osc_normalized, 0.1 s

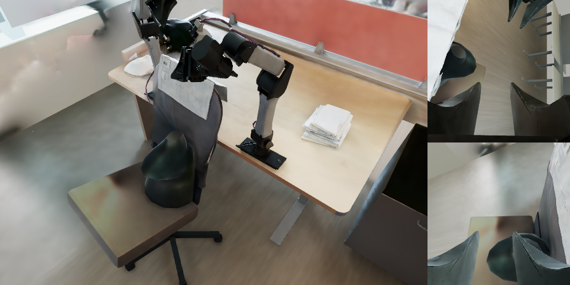R -245 -87 456, -3 97 -26, 91 -9 -41, 39. L -92 134 521, -30 -90 -31, -58 -9 81, 35. Camera -783 -674 965, 53 44 -73, 63 -78 -1

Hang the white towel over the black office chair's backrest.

[0.003, 0.001, 0.039, 0.008, 0.023, -0.002, 0.08, 0.000, 0.000, 0.000, 0.000, 0.000, 0.000, 0.19]
